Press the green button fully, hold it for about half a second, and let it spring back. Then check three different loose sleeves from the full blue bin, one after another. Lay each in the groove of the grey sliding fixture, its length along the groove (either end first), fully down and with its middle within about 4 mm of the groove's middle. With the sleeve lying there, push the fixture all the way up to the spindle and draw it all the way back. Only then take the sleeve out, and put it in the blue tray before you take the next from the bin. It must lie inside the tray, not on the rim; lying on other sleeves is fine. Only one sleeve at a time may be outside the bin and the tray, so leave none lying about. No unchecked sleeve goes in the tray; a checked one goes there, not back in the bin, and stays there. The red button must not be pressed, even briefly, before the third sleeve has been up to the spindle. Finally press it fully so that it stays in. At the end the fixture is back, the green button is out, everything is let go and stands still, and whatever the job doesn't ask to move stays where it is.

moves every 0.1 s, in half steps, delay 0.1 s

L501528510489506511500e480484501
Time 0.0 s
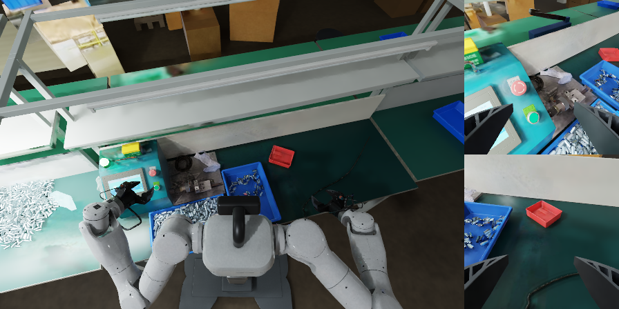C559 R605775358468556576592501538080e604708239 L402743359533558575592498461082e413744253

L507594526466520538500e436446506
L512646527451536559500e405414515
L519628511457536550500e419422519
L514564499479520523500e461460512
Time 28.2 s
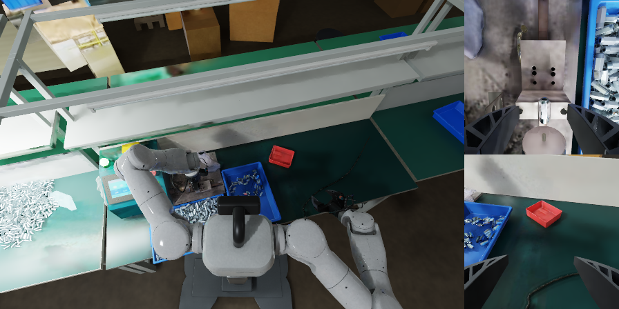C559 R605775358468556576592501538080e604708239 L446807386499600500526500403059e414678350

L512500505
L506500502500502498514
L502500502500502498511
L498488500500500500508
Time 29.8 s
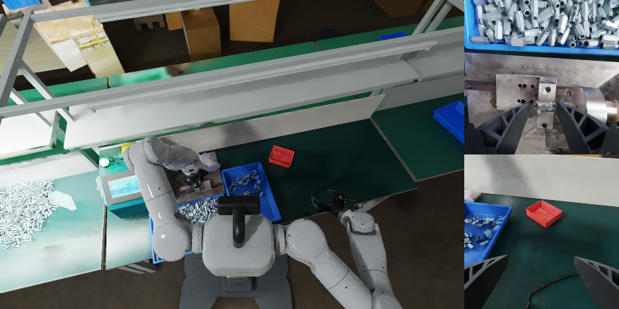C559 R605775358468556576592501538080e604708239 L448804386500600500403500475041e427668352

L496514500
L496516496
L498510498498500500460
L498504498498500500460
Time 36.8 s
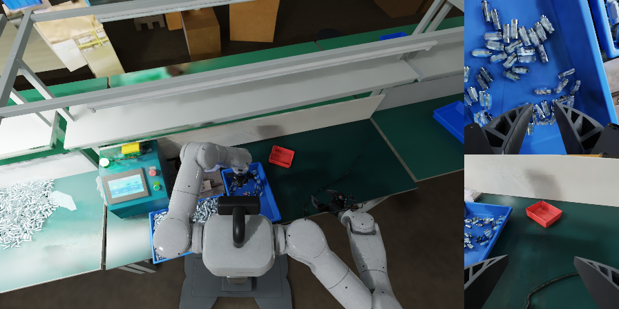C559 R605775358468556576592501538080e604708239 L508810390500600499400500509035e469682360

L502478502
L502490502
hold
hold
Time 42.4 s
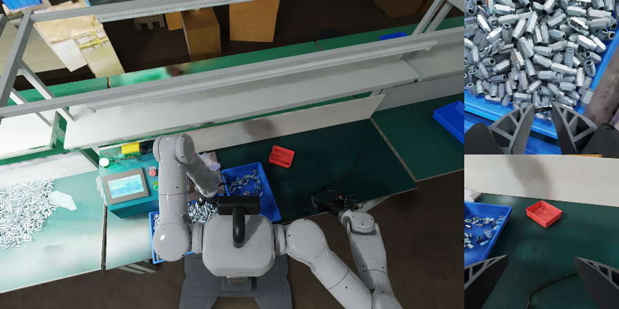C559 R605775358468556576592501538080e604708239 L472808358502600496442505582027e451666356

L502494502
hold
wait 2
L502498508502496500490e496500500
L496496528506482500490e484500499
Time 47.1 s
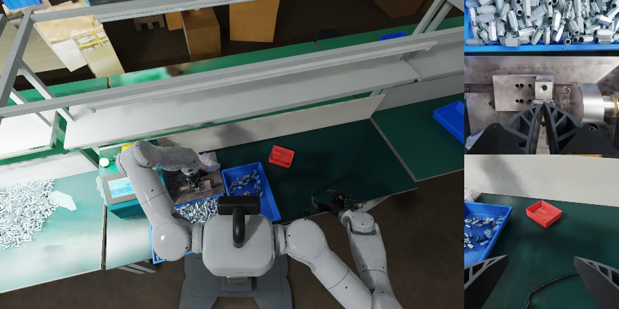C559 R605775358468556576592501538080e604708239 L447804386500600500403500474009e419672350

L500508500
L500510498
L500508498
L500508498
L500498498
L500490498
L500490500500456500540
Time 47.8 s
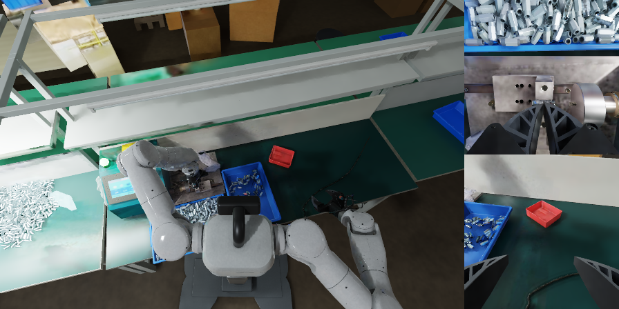C559 R605775358468556576592501538080e604708239 L447804386500600500403500475009e419672350

L498494500500410500540
L500500498500396500540
L500502494500396498532
L502504494498396498520
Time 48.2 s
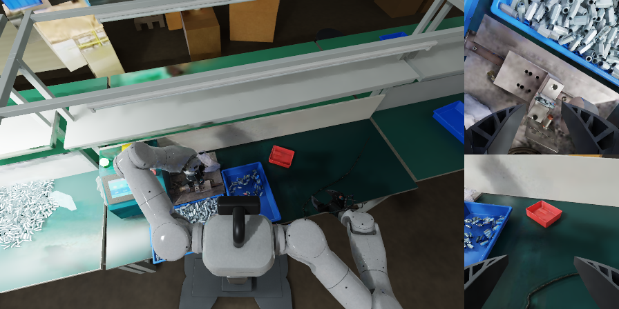C559 R605775358468556576592501538080e604708239 L447802387499600501444501417063e415674348

L502504492498396498509
L502504496500396498500
L502504494498396498500
L504504492498440498500
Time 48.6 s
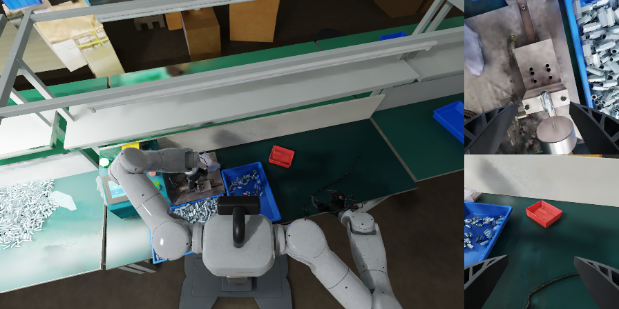C559 R605775358468556576592501538080e604708239 L446802386499600501518501402071e409679346

L502504494498484498500
L500502496
L500502496
L500502496
L500502496
L500514498
L498526498
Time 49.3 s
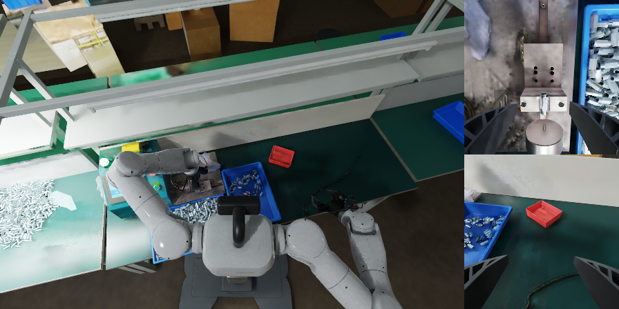C559 R605775358468556576592501538080e604708239 L447803386500600500525500403071e407682345

L498532498
L500520498500500500480e517498513
L500510498500500500479e517490511
L494502500500502502486
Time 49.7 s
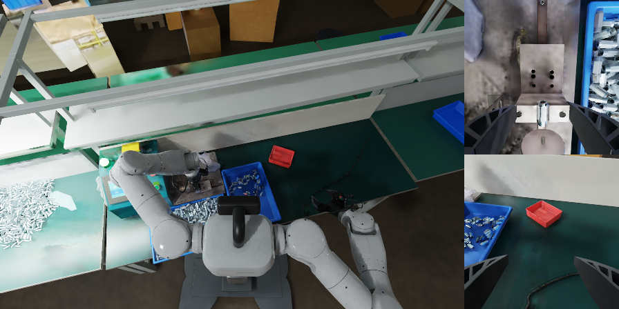C559 R605775358468556576592501538080e604708239 L447807386501600500525500403059e408684347

L494500498500500502492
L482500495500500502492
L470500492500500502492
L464500492
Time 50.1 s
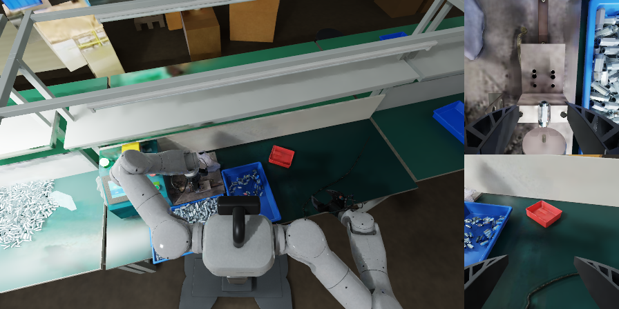C559 R605775358468556576592501538080e604708239 L445807385501600500525500403059e408682347

L466500492e494486492
L474500493e498488496
L480500495
L486500497
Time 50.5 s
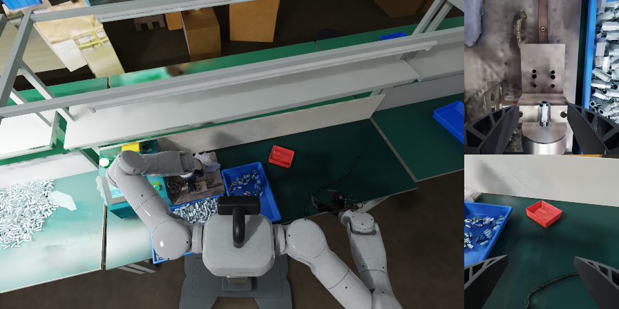C559 R605775358468556576592501538080e604708239 L441807384501600500525500403059e407681345

L488500497
L488500497
L486500497
L484500497
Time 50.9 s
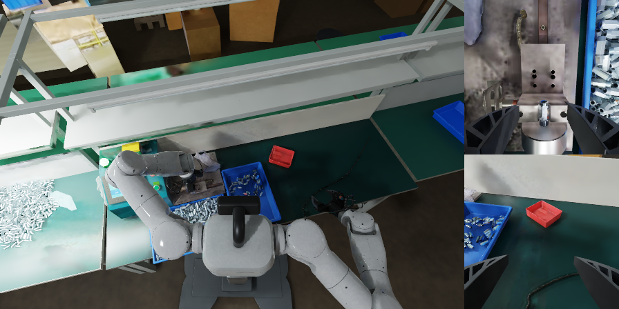C559 R605775358468556576592501538080e604708239 L441807384501600501525500403059e406681345

L484500495
L496500498
L508500502
L520502505
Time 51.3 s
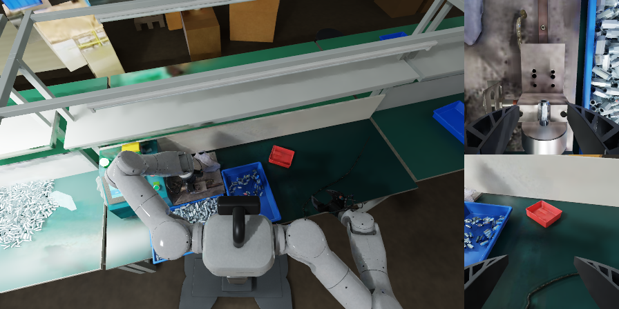C559 R605775358468556576592501538080e604708239 L441807384500600500525500403059e407681345

L530502508
L530500508
L518500505
L510500503e515492511
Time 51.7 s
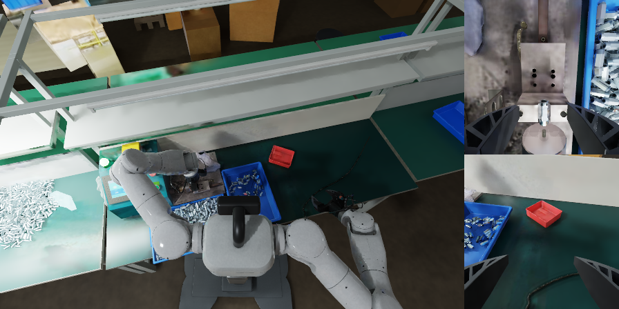C559 R605775358468556576592501538080e604708239 L446807386500600500525500403059e410681348

L508500502e516492509
L506500500
L504500500
L504500500
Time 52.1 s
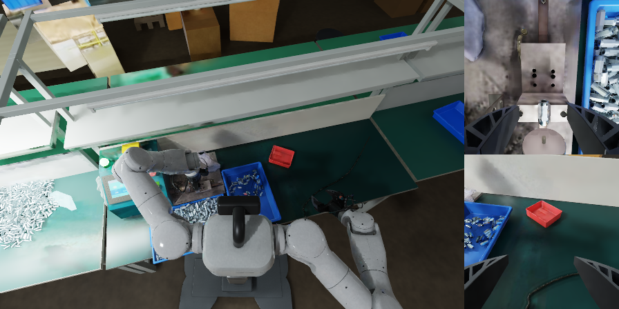C559 R605775358468556576592501538080e604708239 L447807386500600500525500403059e412680349

L506500502
L506500502
L506500502
L502500500500500498514
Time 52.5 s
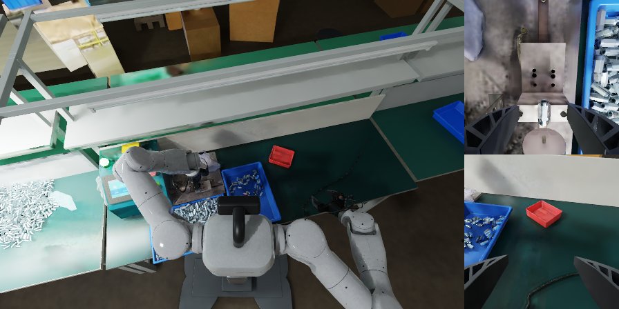C559 R605775358468556576592501538080e604708239 L447807386499600500525500403059e412680349

L498500500500500498511e506492502
L494488498500500500508e504482498
L492476498
L498472500
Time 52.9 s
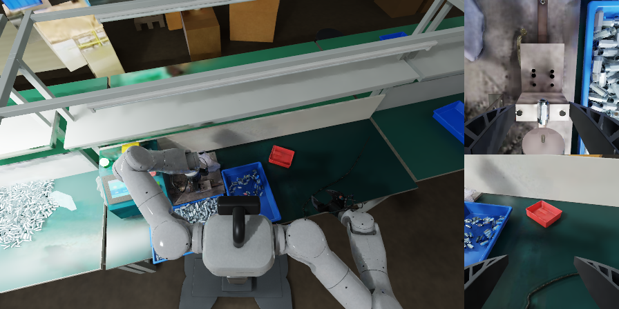C559 R605775358468556576592501538080e604708239 L447805386500600500525500403068e413678349

L496484500500546500471
L496494500500590500471
L490498497500606504481
L490498499502606504500
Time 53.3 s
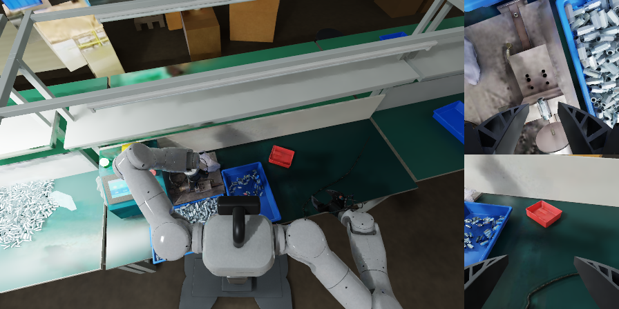C559 R605775358468556576592501538080e604708239 L448803386502600500473500404041e417673349

L490498499502606504500
L492498498500604504500
L494498500500604504500
L494498502502606502500
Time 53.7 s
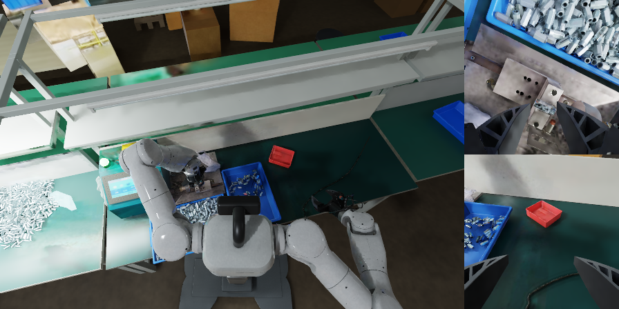C559 R605775358468556576592501538080e604708239 L448803385501600500413500451041e423669351

L494506502502560502500
L494512500500514502500
L496516500
L496516498
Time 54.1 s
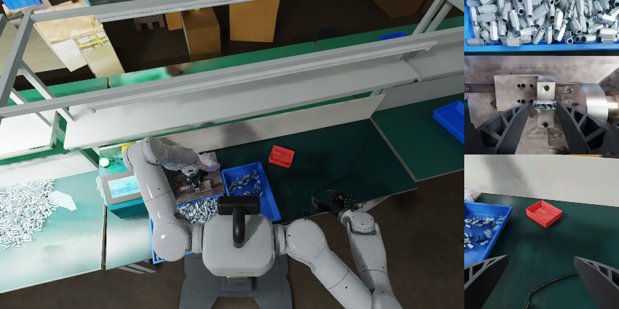C559 R605775358468556576592501538080e604708239 L447805386500600500403500474041e426669352

L498510498500500500460
L498506498500500500460
L498502500500502500474
L498502500500502502475
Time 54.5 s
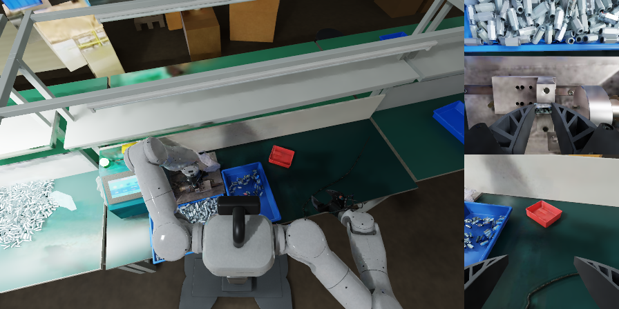C559 R605775358468556576592501538080e604708239 L447806386501600500403501475026e426670353

L496502500500500502475
L496502500500500500475
L498490500
L498478500
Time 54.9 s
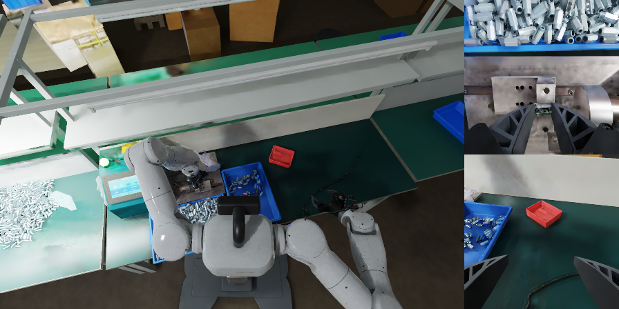C559 R605775358468556576592501538080e604708239 L447806386501600500403500475026e426669352

L496480500
L498480502
L500476500
L502468502
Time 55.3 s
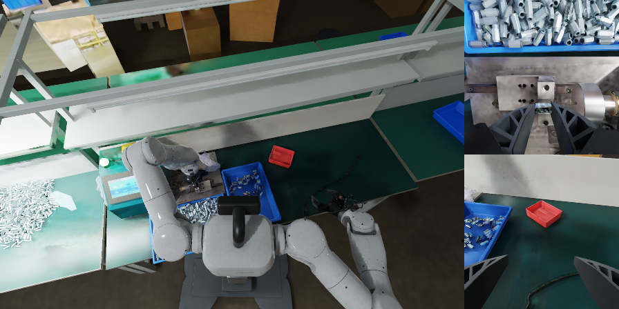C559 R605775358468556576592501538080e604708239 L448801386501600500403500475026e426667351

L502470502
L500482502
L498494500
hold
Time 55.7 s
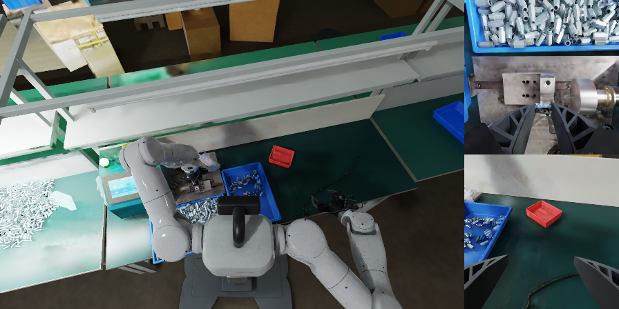C559 R605775358468556576592501538080e604708239 L448798386500600500403501475026e426664350

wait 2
L514502503500502502490e512502507
L556512507504510506490e543510522
L622528503506522508490e580526543
L680546474504532506490e611544550
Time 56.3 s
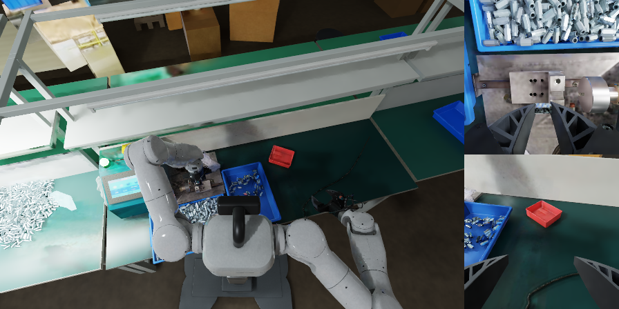C559 R605775358468556576592501538080e604708239 L458799388496600503402497481026e435667353

L720556434500536502490e632558548
L733558389494536498490e638568536
L720550360490532493490e627568521
L674536358490524493490e604560508
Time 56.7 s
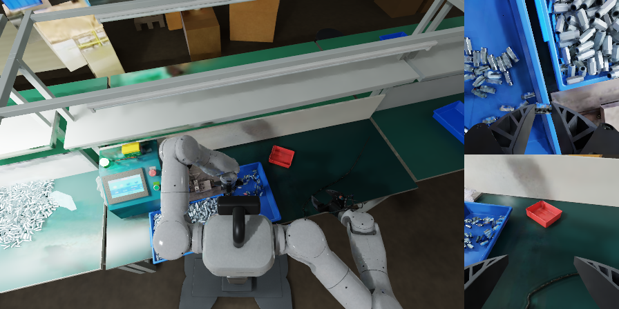C559 R605775358468556576592501538080e604708239 L502809371498600504400498503026e456676360

L610520396492516496490e566540500
L545510450494508498490e528520500
L511504489
hold
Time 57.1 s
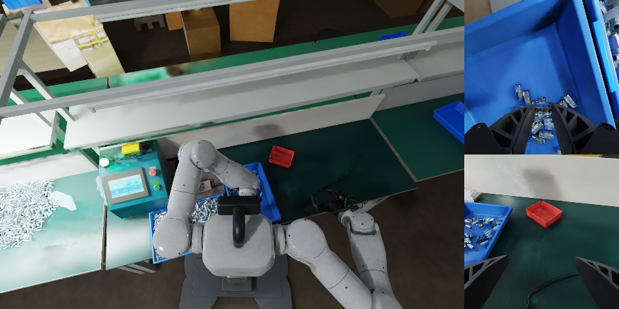C559 R605775358468556576592501538080e604708239 L515811358500600500400500510026e467683361

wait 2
L500514498
L500526498
L498532498
L500532498e524516497
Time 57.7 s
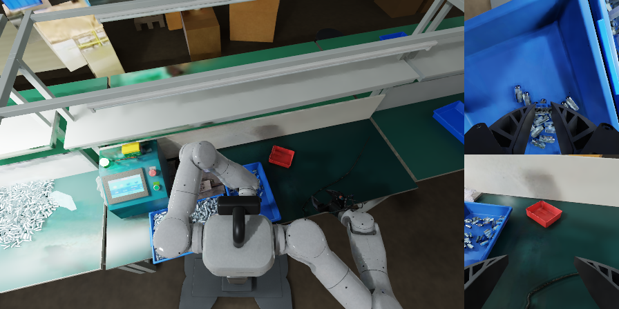C559 R605775358468556576592501538080e604708239 L516815358500600500400500510026e468684361

L500522500e522506495
L498522500
L498526500
L498532498
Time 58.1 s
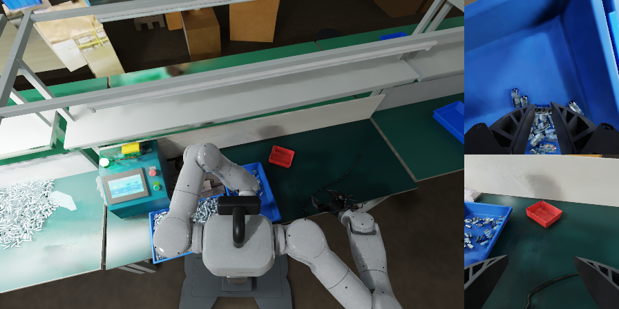C559 R605775358468556576592501538080e604708239 L516820358500600500400500510026e471687360

L500532498
L500522498
L498516498e516506495
L500514502e516504495
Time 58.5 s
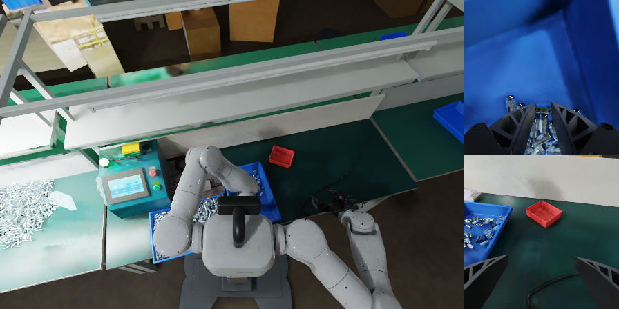C559 R605775358468556576592501538080e604708239 L516824358501600500400501509026e473691360

L498510502502500502514
L500506502500500500510
L498492498500500500508
L498478500
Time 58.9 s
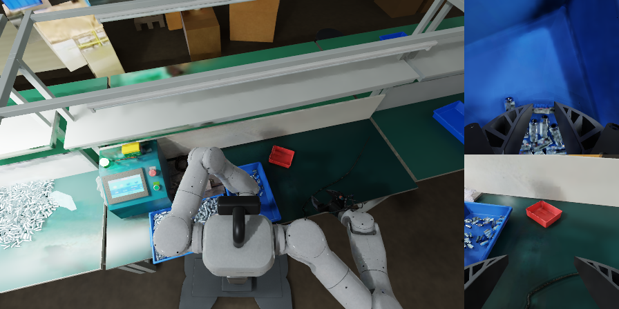C559 R605775358468556576592501538080e604708239 L515825358500600500400500510035e474690360

L500468502
L502466504
L502466504
L502468504
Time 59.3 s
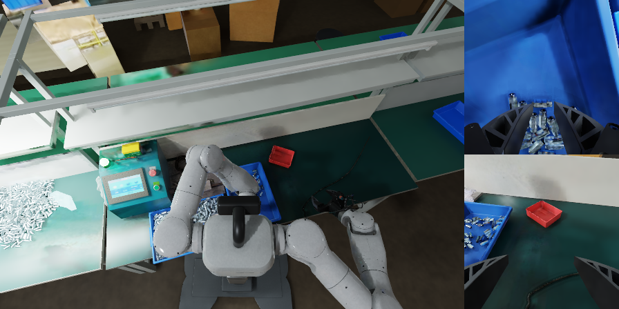C559 R605775358468556576592501538080e604708239 L515819358500600500400500509035e473686360

L500478504
L500478504
L500472500
L502466502
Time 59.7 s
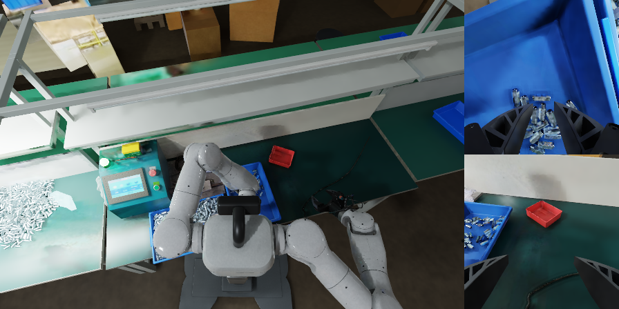C559 R605775358468556576592501538080e604708239 L515815358500600500400500509035e471682359

L502466502
L502468504
L502468504
L500478504
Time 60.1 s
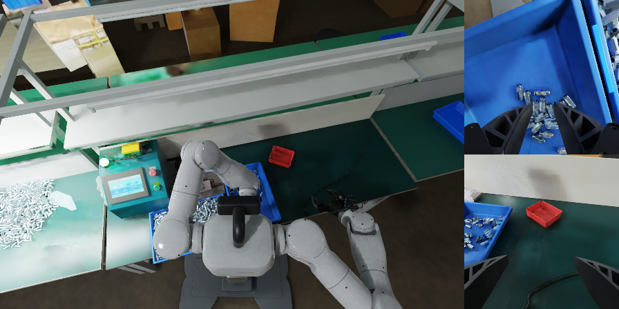C559 R605775358468556576592501538080e604708239 L515809358500600500400500509035e470678359

L500488502
L500496500
hold
hold
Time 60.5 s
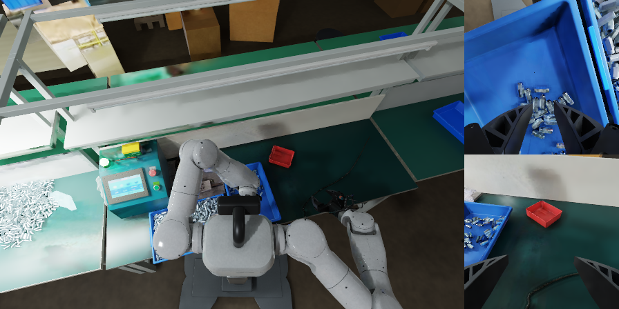C559 R605775358468556576592501538080e604708239 L515808358500600500400500509035e468676359

hold
L492498506500494500500e492498502
L469500514496476496500e470492504
L434500528494450494500e438486506
L395502542496426492500e407482507
L369502543498410492500e386482502
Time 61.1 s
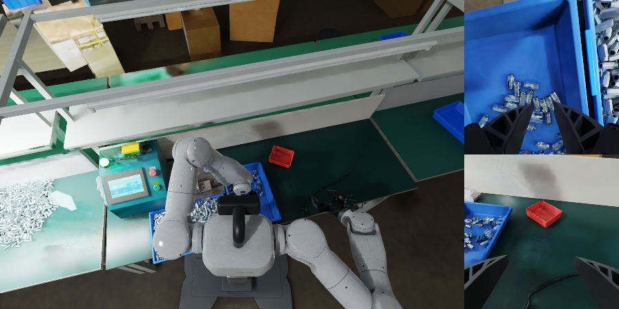C559 R605775358468556576592501538080e604708239 L505808362505600498403505477035e457675359

L346504535498398494500e370484491
L335506521498392496500e363488478
L326508498498390500500e362492466
L331510470498396504500e368498454
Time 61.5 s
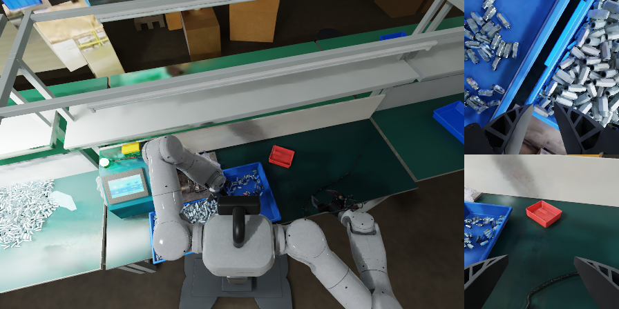C559 R605775358468556576592501538080e604708239 L473809367508600503446507416035e433672356

L349512445494408508500e383504449
L378510429492424508500e403508450
L412508435492442508500e428508458
L451504453494466506500e457506474
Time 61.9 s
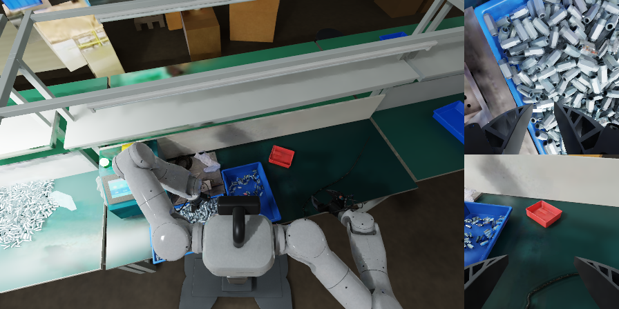C559 R605775358468556576592501538080e604708239 L447811355501600501498501400035e415673348

L481502481498488502500e483502489
L496500496
hold
hold
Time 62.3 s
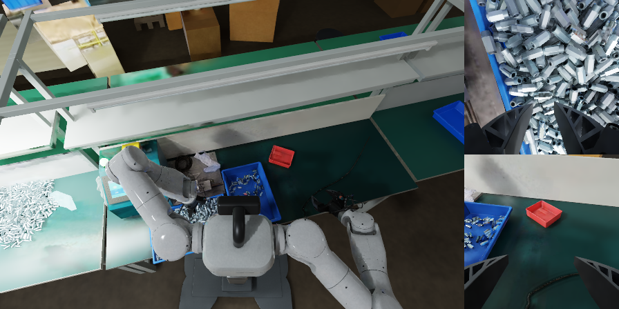C559 R605775358468556576592501538080e604708239 L445811353500600500504500400035e410675346

hold
L498512500510500501500
L500524498520500501500
L501524484512500501500
L501526482512500501500
L500528494520500501500
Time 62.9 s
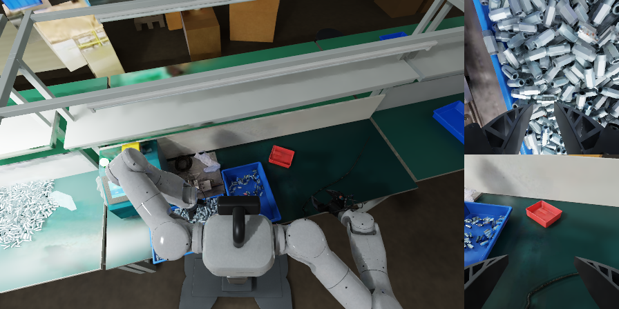C559 R605775358468556576592501538080e604708239 L445815354499599514504514401035e409679346

L503524484512500499500
L503516484
L502512494
L500512498
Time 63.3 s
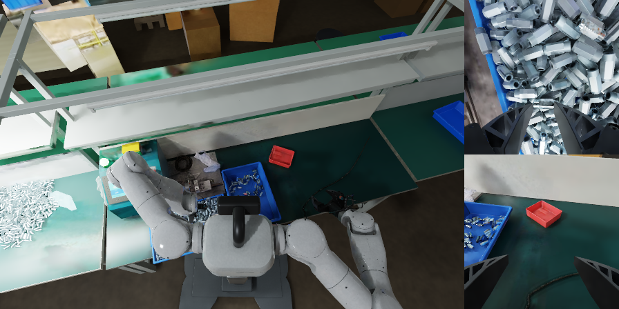C559 R605775358468556576592501538080e604708239 L445818352499598519504519402035e407684347

L502510502
L502508500e515502513
L502508500e515500513
L496508498
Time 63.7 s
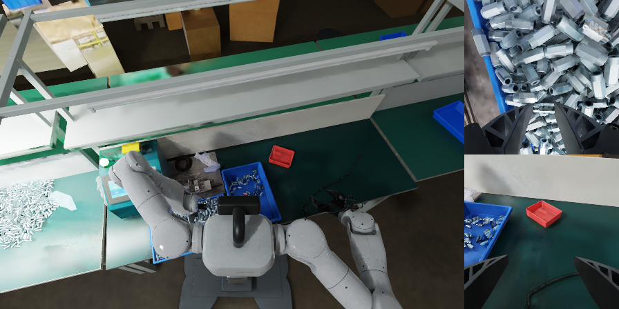C559 R605775358468556576592501538080e604708239 L446820353500598520504520402035e408685348

L496508498
L498506496498500500466
L498504496498500500466
L500502496498500500474
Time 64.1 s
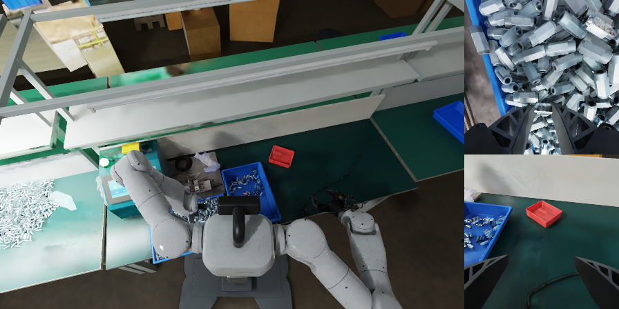C559 R605775358468556576592501538080e604708239 L446820354500598520504520402027e409685348

L500502496500500500474
L500502496500500500475
L500492496
L500484496
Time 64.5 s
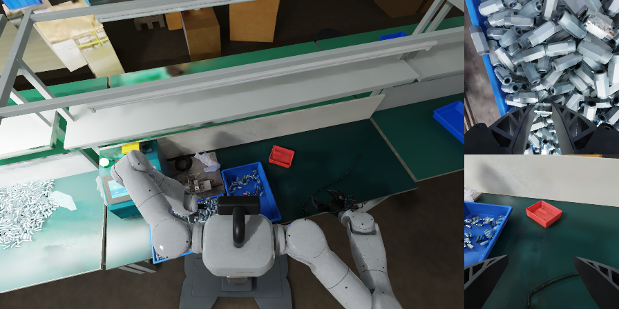C559 R605775358468556576592501538080e604708239 L446820353500598520503520402027e409684348

L498474500496500502490
L498470502494500502490
L500468508494500500490
L498472508494500500490
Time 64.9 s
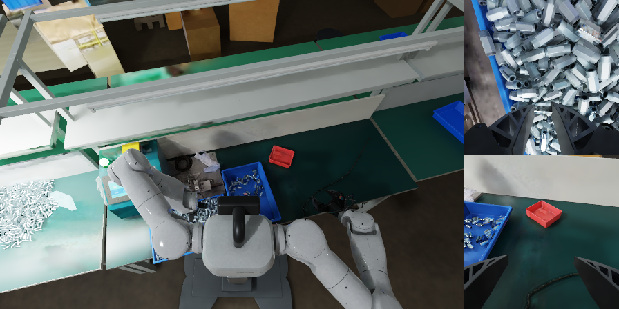C559 R605775358468556576592501538080e604708239 L446815353500599515503515401027e409679346

L497472510496500500490
L500472506494500500490
L500470506494500500490e512462493
L500472508496500500490
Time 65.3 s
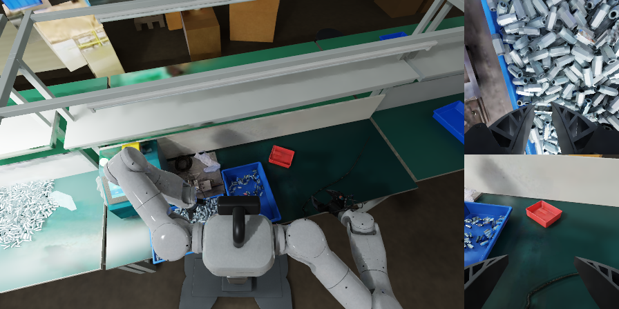C559 R605775358468556576592501538080e604708239 L446809354500599511504511401027e410673344

L498484506
L498494502
hold
hold
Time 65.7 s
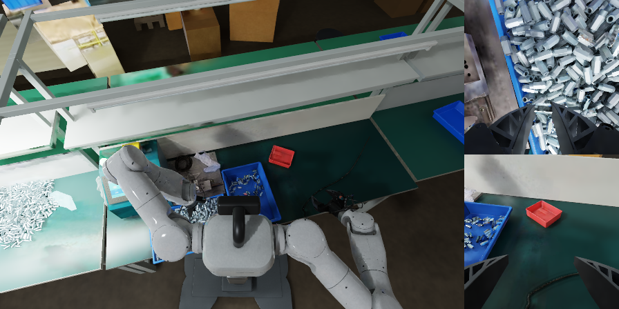C559 R605775358468556576592501538080e604708239 L446807355500599510504510401027e411670344

hold
L502500502e504500502
L511500519502508496490e506498504
L524498539506518492490e510496505
L533494556511528489490e512494507
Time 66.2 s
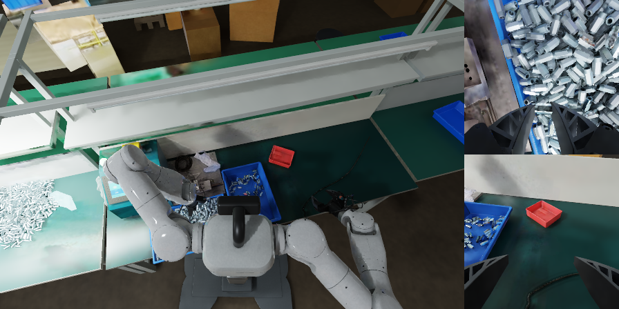C559 R605775358468556576592501538080e604708239 L448807358503599511498512401027e412669344

L541492562513536487490e516492507
L540488566513542487490e518492507
L541484562511550489490e520490509
L535482558508556494490e522490509
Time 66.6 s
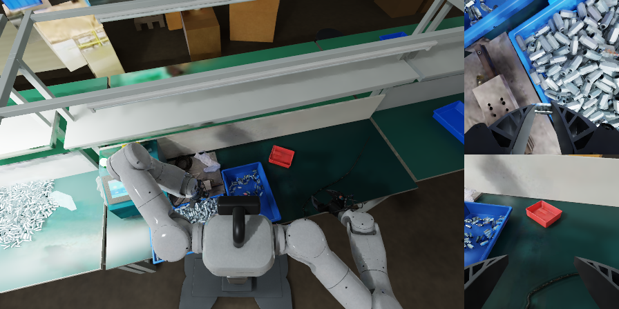C559 R605775358468556576592501538080e604708239 L456805369518597515470520407027e415668346

L527482552506560498490e524490509
L513482545506564504490e526490509
L496484538503564510490e526488509
L482486533501562514490e526490507
